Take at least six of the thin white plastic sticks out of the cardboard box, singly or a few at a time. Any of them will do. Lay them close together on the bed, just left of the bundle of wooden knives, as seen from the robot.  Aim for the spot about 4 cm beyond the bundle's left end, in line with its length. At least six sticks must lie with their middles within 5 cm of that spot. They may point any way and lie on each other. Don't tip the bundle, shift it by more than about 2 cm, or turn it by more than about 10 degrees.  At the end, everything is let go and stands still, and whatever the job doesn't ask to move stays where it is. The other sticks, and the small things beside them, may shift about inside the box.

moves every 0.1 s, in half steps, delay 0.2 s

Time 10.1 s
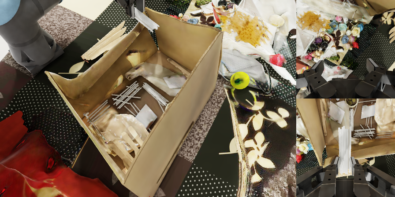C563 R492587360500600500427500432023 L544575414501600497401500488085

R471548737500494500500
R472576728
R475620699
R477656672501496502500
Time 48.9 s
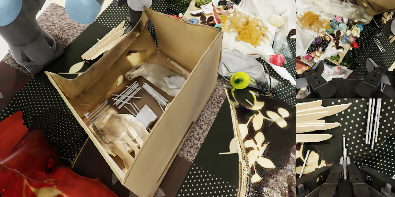C563 R494652389499600500574501568005 L544575414501600497401500488085

R469478607499506498496
R460484612499506498496
R458490600500506500496
R455496589
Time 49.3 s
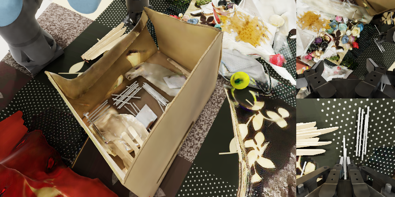C563 R491649400499600500575500567005 L544575414501600497401500488085

R462498567
R469500551
R478500532
R487500520
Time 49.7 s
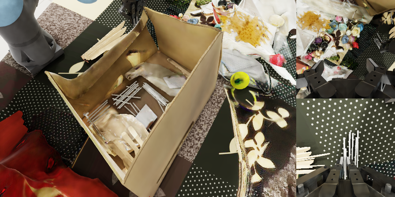C563 R486649410499600500576501565005 L544575414501600497401500488085

R492500512
R496498506
R498498505
R497498503
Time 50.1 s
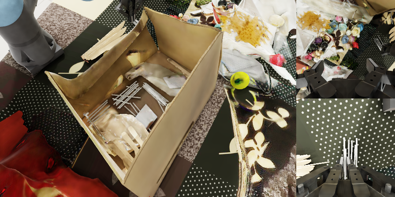C563 R485649412499600500576501565005 L544575414501600497401500488085

R499498503
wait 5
R500506500
R500512500
R500516500
R500518500
R500516500
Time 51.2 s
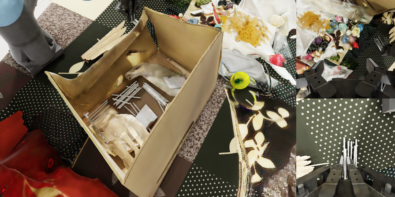C563 R484649412499600500576501565004 L544575414501600497401500488085

R500512500
R500508500
R500506500
hold
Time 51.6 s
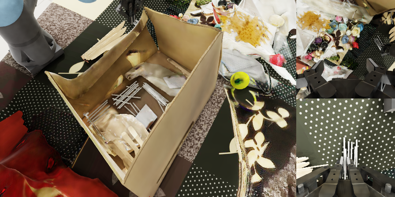C563 R484651412499600500576500565004 L544575414501600497401500488085

hold
R500502500500502500514
R500500500500502500509
R500500500500502500509
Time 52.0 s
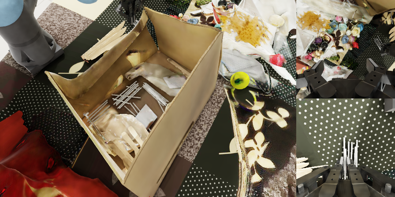C563 R484651412499600500576501565004 L544575414501600497401500488085

R500498500500500500509
hold
hold
hold
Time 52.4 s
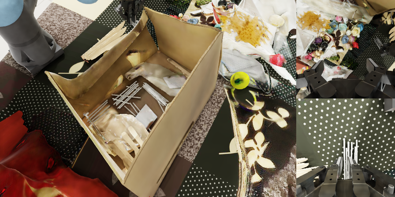C563 R484651412499600500576501565014 L544575414501600497401500488085

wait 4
R502492499
R501484497
R509466484
R514452469
R529456433499512498500
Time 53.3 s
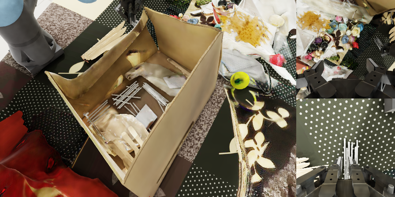C563 R484650412499600500576501565014 L544575414501600497401500488085

R540464400499522498500
R527484367499540498500
R507502343500554500500
R475516344500558500500
